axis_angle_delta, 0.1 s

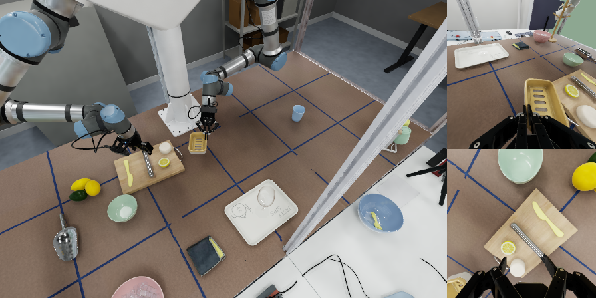R 249 -342 149, -6 16 -99, -81 -59 -5, 88. L 324 -17 121, 50 -45 -74, -55 -82 12, 8. Camera 1066 -398 1074, -51 34 -79, 56 83 -1

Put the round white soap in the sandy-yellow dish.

right position: -4.0 9.4 -2.3; rotation: 0.04 0.22 -0.98 10.6
left position: -1.2 -2.9 0.5; rotation: -0.02 -0.03 -1.00 10.0; gripper: 0.0
